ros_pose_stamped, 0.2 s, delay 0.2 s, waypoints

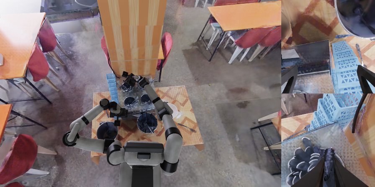R 601 162 323, 16 71 -69, 98 -16 7, 14. L 307 188 268, 1 1 -100, -2 100 1, 89. Camera -121 23 1398, 50 0 -87, 4 -100 2
right_pose: {position: {x: 0.6008, y: 0.1617, z: 0.3231}, orientation: {x: -0.691, y: -0.605, z: -0.321, w: 0.230}}
right_gripper: {position: 0.0136}
left_pose: {position: {x: 0.3071, y: 0.1883, z: 0.2681}, orientation: {x: -0.010, y: 1.000, z: 0.003, w: 0.004}}
left_gripper: {position: 0.0891}

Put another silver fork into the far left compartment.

right_pose: {position: {x: 0.6005, y: 0.1602, z: 0.3097}, orientation: {x: -0.694, y: -0.604, z: -0.317, w: 0.230}}
right_gripper: {position: 0.0073}
